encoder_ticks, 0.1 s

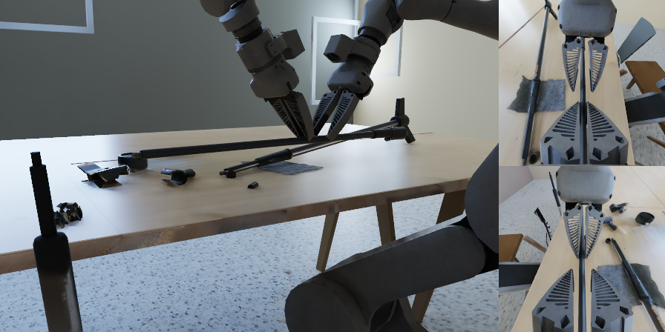R joints -52 -63 -36 -125 27 -54 58, 446 -85 101, 10 58 -81, 98 -19 -2, 42. L joints 13 44 80 -99 -32 36 -63, 457 -29 102, -17 -54 -82, -98 19 7, 14. Camera -95 773 206, 65 -74 -18, -75 -66 0
1452,1331,1642,631,2354,1438,2708,42,2192,2548,2962,921,1685,2455,1326,14

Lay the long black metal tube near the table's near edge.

1455,1336,1637,634,2350,1437,2707,0,2192,2548,2962,921,1684,2455,1326,0
